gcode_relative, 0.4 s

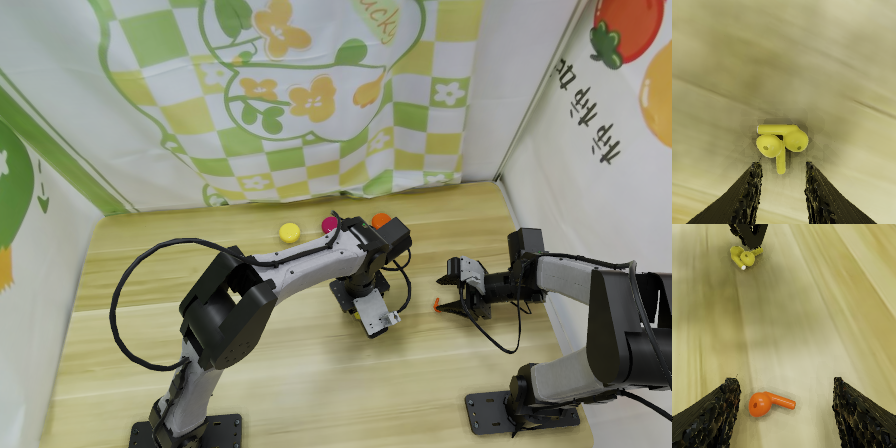R 226 -204 40, 17 79 -58, 98 -22 -1, 57. L 223 -29 32, -5 -2 -100, -39 92 0, 29. Camera -86 36 855, 53 -3 -85, -8 -100 -1

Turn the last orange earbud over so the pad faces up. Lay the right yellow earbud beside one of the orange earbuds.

T1 G91 G1 X-0.8 Y0.7 Z-12.6 A0.0 B0.2 C0.0 S57.1
T2 G91 G1 X-1.0 Y0.4 Z-3.9 A0.3 B0.2 C-0.4 S27.9
